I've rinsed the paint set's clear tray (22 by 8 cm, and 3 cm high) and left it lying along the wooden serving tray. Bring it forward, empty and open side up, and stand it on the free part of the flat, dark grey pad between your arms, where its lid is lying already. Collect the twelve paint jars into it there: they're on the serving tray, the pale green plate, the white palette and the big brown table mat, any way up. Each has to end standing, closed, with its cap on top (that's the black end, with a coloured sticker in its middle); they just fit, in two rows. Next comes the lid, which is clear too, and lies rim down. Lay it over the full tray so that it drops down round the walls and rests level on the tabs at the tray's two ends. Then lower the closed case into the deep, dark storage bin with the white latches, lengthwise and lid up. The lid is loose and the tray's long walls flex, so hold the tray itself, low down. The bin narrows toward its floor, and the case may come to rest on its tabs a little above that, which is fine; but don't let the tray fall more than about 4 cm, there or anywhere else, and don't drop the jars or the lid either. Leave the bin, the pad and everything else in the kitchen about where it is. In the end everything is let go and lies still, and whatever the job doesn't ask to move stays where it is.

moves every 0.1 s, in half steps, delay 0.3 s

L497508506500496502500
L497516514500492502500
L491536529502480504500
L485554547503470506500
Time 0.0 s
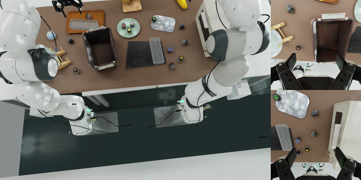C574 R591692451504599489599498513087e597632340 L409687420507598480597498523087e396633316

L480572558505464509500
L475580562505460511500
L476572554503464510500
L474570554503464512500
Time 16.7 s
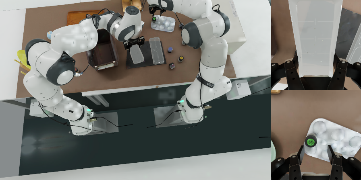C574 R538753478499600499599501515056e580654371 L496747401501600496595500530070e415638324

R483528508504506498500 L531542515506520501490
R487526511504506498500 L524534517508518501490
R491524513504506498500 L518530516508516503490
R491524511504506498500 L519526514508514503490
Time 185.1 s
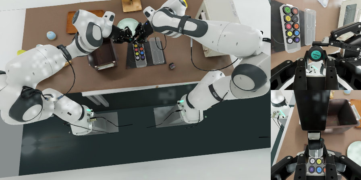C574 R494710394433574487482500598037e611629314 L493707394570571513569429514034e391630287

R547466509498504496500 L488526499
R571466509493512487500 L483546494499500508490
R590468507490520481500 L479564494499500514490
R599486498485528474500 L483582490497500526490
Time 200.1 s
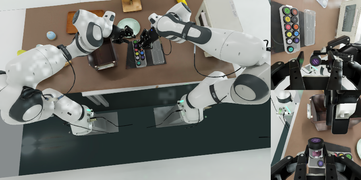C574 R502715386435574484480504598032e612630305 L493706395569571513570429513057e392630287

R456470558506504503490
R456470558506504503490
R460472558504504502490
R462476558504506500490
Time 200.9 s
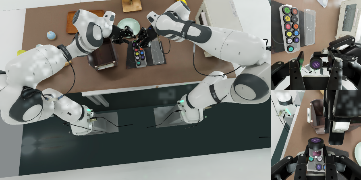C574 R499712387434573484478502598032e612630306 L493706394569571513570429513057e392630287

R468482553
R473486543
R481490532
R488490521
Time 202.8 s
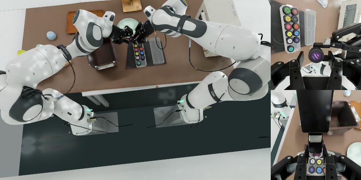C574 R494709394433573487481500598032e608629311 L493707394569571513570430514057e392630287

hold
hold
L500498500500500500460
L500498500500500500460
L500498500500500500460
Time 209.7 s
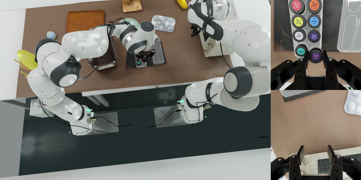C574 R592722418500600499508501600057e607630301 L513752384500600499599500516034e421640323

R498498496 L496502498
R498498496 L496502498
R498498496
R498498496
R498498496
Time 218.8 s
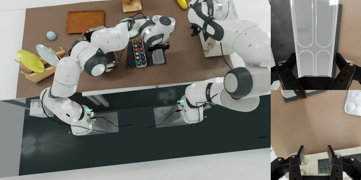C574 R592721418500600499508501600057e607630300 L539768407500600500599500514087e442668344

L496506498
L496504498
L496504498
L496504498
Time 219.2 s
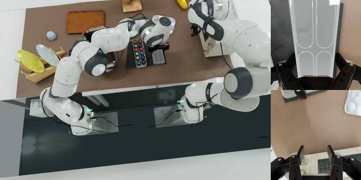C574 R592721418500600499508501600057e607630300 L539769406500600500599500514087e442668344

L496504498
L496502498
L496500500
hold
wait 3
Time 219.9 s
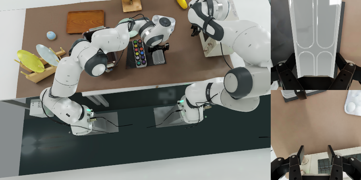C574 R592721418500600499508501600057e607630300 L539770406500600500599500514087e442668344

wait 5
L498498500500502500494
L498498498500502500494
L498500498500502500495
hold
hold
hold
hold
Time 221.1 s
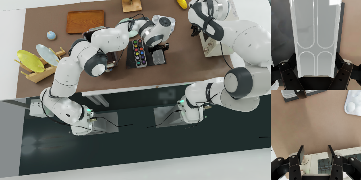C574 R592721418500600499508501600057e607630300 L539769406500600500599500514082e442668344

hold
hold
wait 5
L498494500
L498488500
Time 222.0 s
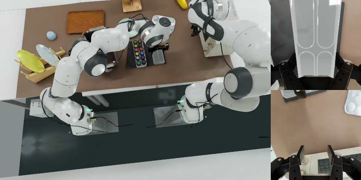C574 R592721418500600499508501600057e607630300 L539769406500600500599500513082e442667344

L494466499
L490444497500500498500
L473420491503498494500
L455404483503498492500
L436408473503498488500
L421420464503498486500
L424440460501498488500
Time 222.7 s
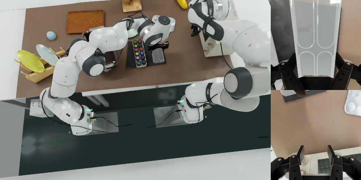C574 R592721418500600499508501600057e607630300 L537764407501600502599499513082e439664343

L418458455499496488500
L416468453499496486500
L426474456499496486500
L422488458502498484500
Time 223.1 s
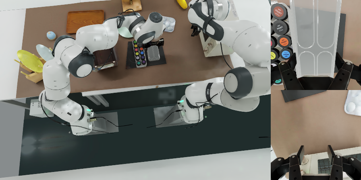C574 R592721418500600499508501600057e607630300 L527753406505600507599495512082e430651336

L428496460502498484500
L439500464501496486500
L453508469501496488500
L470510475499496488500
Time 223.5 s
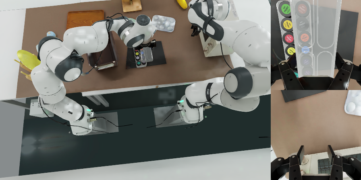C574 R592721418500600499508501600057e607630300 L515752402509599509599489512082e421642329

L486512478499498488500
L494510483499498490500
L503506488497496490500
L511502493497496492500
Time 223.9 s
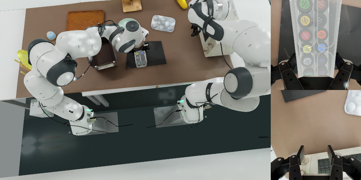C574 R592721418500600499508501600057e607630300 L505755399513599512598486512082e416638323

L515500495497496492500
L516500498497498492500
L518498500497498492500
L520498502497496494500
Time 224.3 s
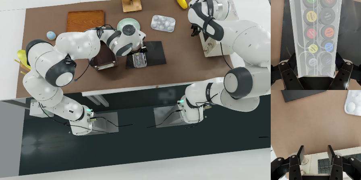C574 R592721418500600499508501600057e607630300 L502759397514598512598484512082e415637322

L520498502497496494500
L520498502497496494500
L520498502497496494500
L520498502497496494500
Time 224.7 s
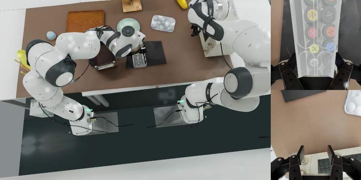C574 R592721418500600499508501600057e607630300 L502760397515598512598484512082e415637322

L520496502497496494500
L520496502497496494500
L520496502496496496500
L518498502
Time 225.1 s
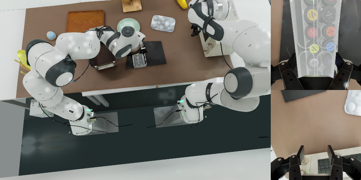C574 R592721418500600499508501600057e607630300 L502760397515598513598483512082e415637322

L516498502
L516498504
L514498503
L510498503
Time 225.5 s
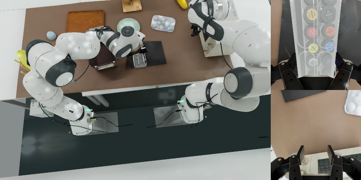C574 R592721418500600499508501600057e607630300 L503760397516598512597482513082e415637322

L504500502
hold
hold
L496498498
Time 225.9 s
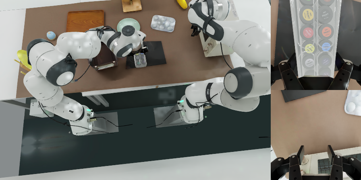C574 R592721418500600499508501600057e607630300 L505760397518598512597481514082e416638323

L496498498
L496498498
L496498498
L496498498
L496498500
L496498500
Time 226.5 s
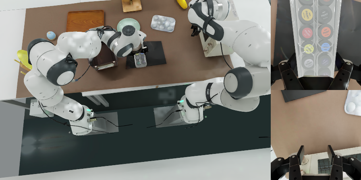C574 R592721418500600499508501600057e607630300 L505760397517598511597481514082e416638323

L496498500
L496498500
L496498500
L496498500
L500498502
L502498502
L508498505
L514500505
L515502510
L517506512
L512510517
L510512521
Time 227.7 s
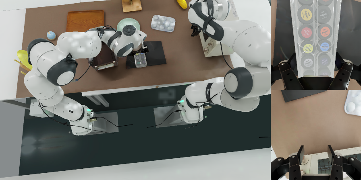C574 R592721418500600499508501600057e607630300 L506760397517598511597481513082e416638323

L509514525498500500500
L509516527
L511518525496500500500
L511520525494502499500
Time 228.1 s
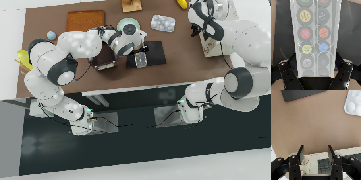C574 R592721418500600499508501600057e607630300 L506759398517598511597482514082e416638324

L514522524492502501500
L516524522490502501500
L516522518490502503500
L516520516489502505500
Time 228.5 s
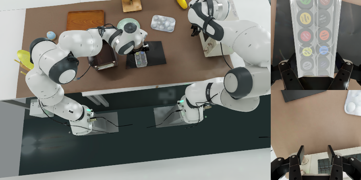C574 R592721418500600499508501600057e607630300 L506760399516598509597483515082e417639326

L517518512491502507500
L517516510493502509500
L517516508495502512500
L516516506497502512500
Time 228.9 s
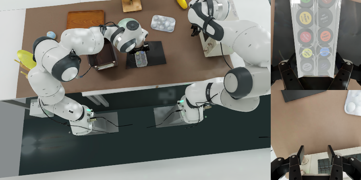C574 R592721418500600499508501600057e607630300 L506762400513599505598486516082e418641328

L515516508499502514500
L511518507500502516500
L511518507501500514500
L509518509501500512500
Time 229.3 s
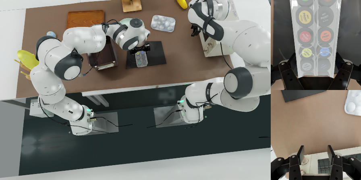C574 R592721418500600499508501600057e607630300 L507762399508600500598492516082e420643330

L509518511501500508500
L507518513503500506500
L507518513
L507516513
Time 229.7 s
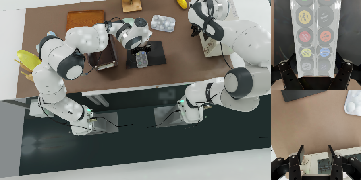C574 R592721418500600499508501600057e607630300 L507762399502600498599498516082e422644332

L507514511
L505510511
L503506508
L501506506
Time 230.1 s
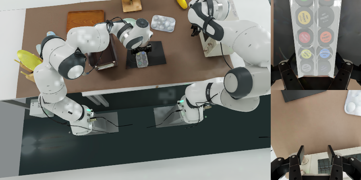C574 R592721418500600499508501600057e607630300 L508763399500600499599500516082e423645332

L499506506
L500506504
L500506504
L500506504500500500505
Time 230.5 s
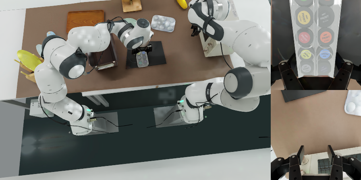C574 R592721418500600499508501600057e607630300 L508763400500600500599500516082e424646333

L500506504500500500505
L500506502500500500505
hold
L498496502
L498490502
L498490500
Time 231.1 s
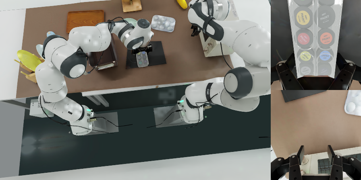C574 R592721418500600499508501600057e607630300 L508765400499600499599501515087e424646334

L496490500
L496490500
L496490500
L496490504
L493494505
L491496511
L488498517498500498500
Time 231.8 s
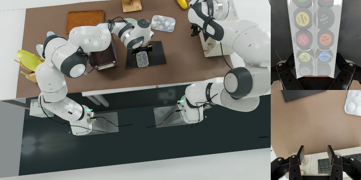C574 R592721418500600499508501600057e607630300 L509765401499600500599501516087e424647334

L488500517499502494500
L490504515499502490500
L493508505497504486500
L497512494498504480500
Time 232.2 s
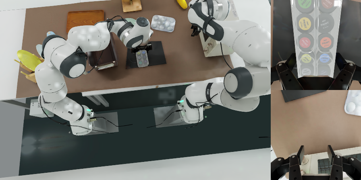C574 R592721418500600499508501600057e607630300 L508763403500600501599499517087e423646334

L498514482497504476500
L498514476497502474500
L499512474497502474500
L501510474499502474500
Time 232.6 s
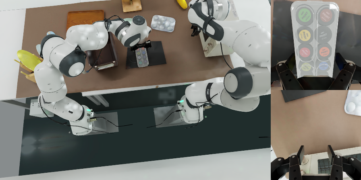C574 R592721418500600499508501600057e607630300 L508763408507600504598492516087e422646335

L505512474498502476500
L508514477498502478500
L508512477498502484500
L510512479495502487500
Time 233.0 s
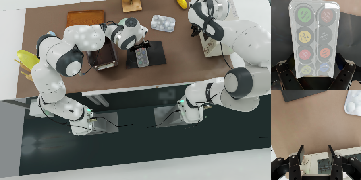C574 R592721418500600499508501600057e607630300 L509765408519598505597480516087e419645334

L512512479495502489500
L510510479495502491500
L510510481495502493500
L508510481494502495500
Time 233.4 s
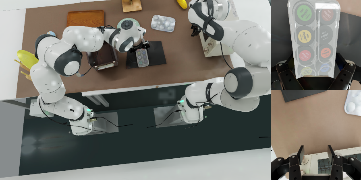C574 R592721418500600499508501600057e607630300 L509766407526596506595473515087e418644335

L506510481494502495500
L506510481494502495500
L506510481494502495500
L506510483494500495500
L503508488
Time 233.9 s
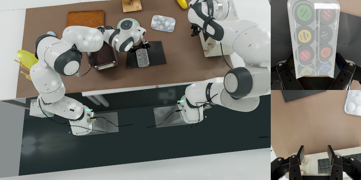C574 R592721418500600499508501600057e607630300 L510766407527596506595472515087e418644335

L503506494
hold
hold
L500500504
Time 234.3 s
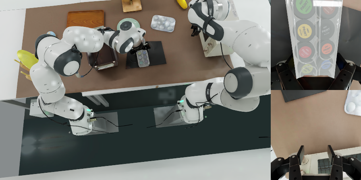C574 R592721418500600499508501600057e607630300 L511767405529596504594471515087e418644335

L500500504
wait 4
L502500502500502500460
L502500502500502500460
L502500502500500500460
L500502502500500500460
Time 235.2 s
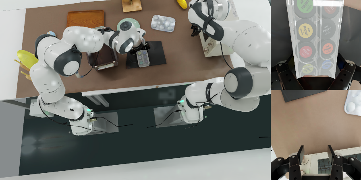C574 R592721418500600499508501600057e607630300 L511767405529596504594471516087e418644335

L500502502500500500460
L500502502500500500460
hold
hold
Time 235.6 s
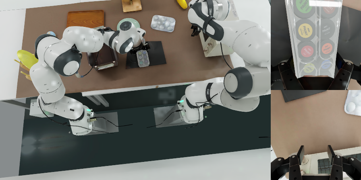C574 R592721418500600499508501600057e607630300 L511767405529596504594470515083e418644335

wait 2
L500496502
L500490502
L500470502
L500450502
L494418501
L488386499
L470358497502498502490
L450342493504496504490
L423344490504494504490
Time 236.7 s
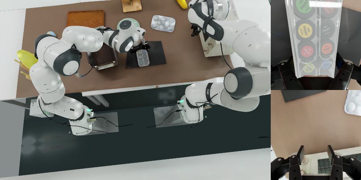C574 R592721418500600499508501600057e607630300 L511765405530595503594470516083e417643334

L403354486504494504490
L393380483504494504490
L390402478506494505490
L398422477506494505490
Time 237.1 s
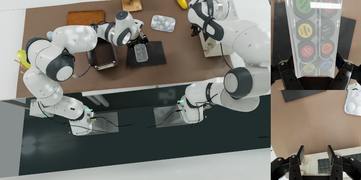C574 R592721418500600499508501600057e607630300 L506748407530595502594470517083e413638325

L398432475504494504490
L398434475504494504490
L402436478504494502490
L398438479504494502490
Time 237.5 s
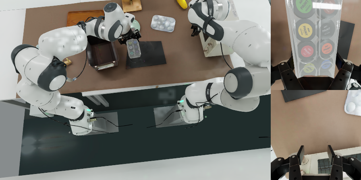C574 R592721418500600499508501600057e607630300 L492737407529596503594471518083e408633314

L394442477504492502490
L398446475504492502490
L396452475504494502490
L394458473504494502490
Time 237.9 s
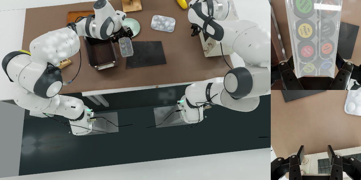C574 R592721418500600499508501600057e607630300 L479732407528596503594472520083e405631306

L400462474504494500490
L400474474504492500490
L408482474504494500490
L418488473504494500490
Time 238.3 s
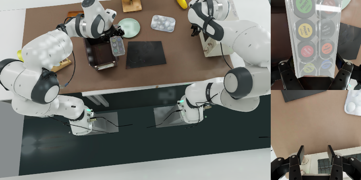C574 R592721418500600499508501600057e607630300 L465729407527596504594473522083e403630300

L440484474504494500490
L452486475504494500490
L462486478504496498490
L468488481504496498490
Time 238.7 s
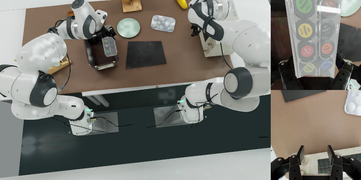C574 R592721418500600499508501600057e607630300 L453731407526597504594474524083e401630296

L470488483506496499490
L473486485506496499490
L477482488508496499490
L481482488506496499490
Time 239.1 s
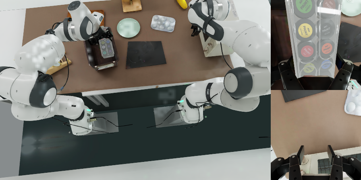C574 R592721418500600499508501600057e607630300 L448734406526597503594475524083e400630295

L483482488508494499490
L483484488506494499490
L487482489506496499490
L489478489506496499490
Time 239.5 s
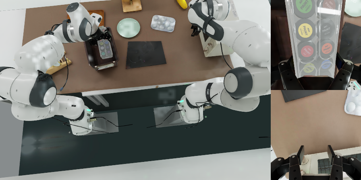C574 R592721418500600499508501600057e607630300 L445736405525597503594475525083e400630295

L493474491506496499490
L493472491508496499490
L495472491508496499490
L495472491506496499490
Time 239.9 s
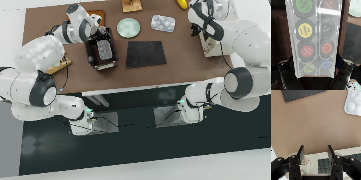C574 R592721418500600499508501600057e607630300 L444737405525597503593475525083e400630295

L495472489506498499490
L495476489
L497484490
L501492492
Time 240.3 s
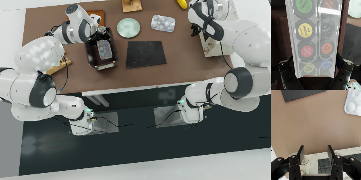C574 R592721418500600499508501600057e607630300 L444736405526597505593474526083e400630293

L502500496
L506504501
L506506503
L506504505
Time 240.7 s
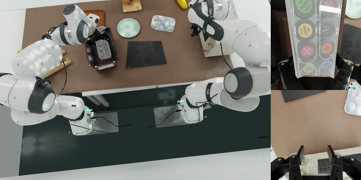C574 R592721418500600499508501600057e607630300 L443733404526596508593473526083e400630289

L504504504
L503504506
L503504506
L503504506
